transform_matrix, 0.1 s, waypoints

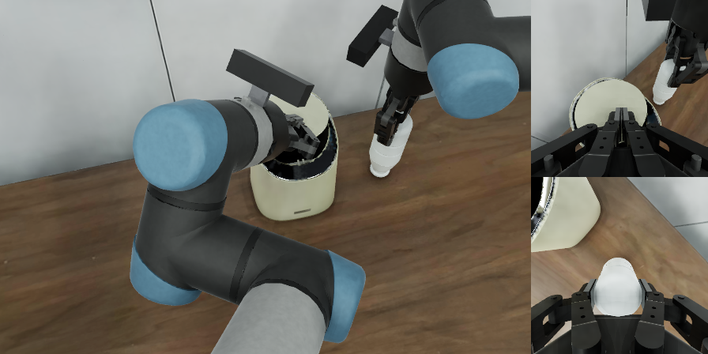R 612 -230 132, 0 1 -100, 67 -74 0, 46. L 602 -66 200, 48 -53 -70, -74 -67 0, 1. Camera 191 76 780, 50 -13 -86, -25 -97 0
right matrix: 0.743 0.669 0.003 0.612 0.669 -0.743 0.008 -0.230 0.008 -0.004 -1.000 0.132; gripper: 0.046
left matrix: 0.464 -0.743 0.482 0.602 -0.520 -0.669 -0.531 -0.066 0.717 -0.005 -0.697 0.200; gripper: 0.001

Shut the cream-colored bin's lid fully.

right matrix: 0.745 0.667 0.006 0.612 0.667 -0.745 0.012 -0.230 0.012 -0.005 -1.000 0.132; gripper: 0.006
left matrix: 0.469 -0.746 0.473 0.598 -0.526 -0.666 -0.529 -0.067 0.710 0.000 -0.705 0.187; gripper: 0.000
